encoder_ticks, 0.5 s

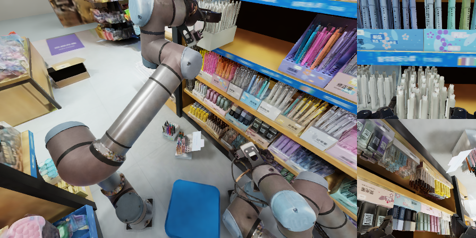R joints 127 -164 136 -113 -128 24, 150 -230 423, 86 -12 -50, 11 99 -5, 88. L joints 41 -87 60 -142 -98 182, 502 -117 824, 54 -82 -20, -83 -55 0, 67. Camera -129 68 966, 65 -4 -76, -9 -100 -3
3494,184,3596,765,593,2327,88,2514,1056,2734,434,935,4122,67

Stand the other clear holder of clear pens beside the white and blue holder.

3494,184,3596,765,593,2327,88,2506,1113,2674,436,943,4121,27
